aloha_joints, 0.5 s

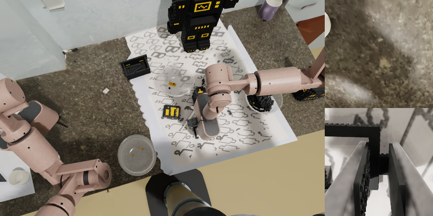R joints -18 88 -4 -79 73 82 -6, 347 -128 15, 0 0 -100, 100 -9 0, 11. L joints -128 -107 85 -103 25 138 -29, 424 407 122, 0 -2 -100, 66 -75 1, 82. Camera 214 64 833, 29 -7 -96, -25 -97 0
[-2.226, -1.876, 1.475, -1.802, 0.428, 2.410, -0.510, 0.99, -0.316, 1.532, -0.073, -1.382, 1.269, 1.433, -0.100, 0.14]

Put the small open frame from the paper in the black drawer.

[-2.226, -1.876, 1.475, -1.802, 0.428, 2.410, -0.510, 0.99, -0.268, 1.524, -0.047, -1.421, 1.310, 1.475, -0.079, 0.00]
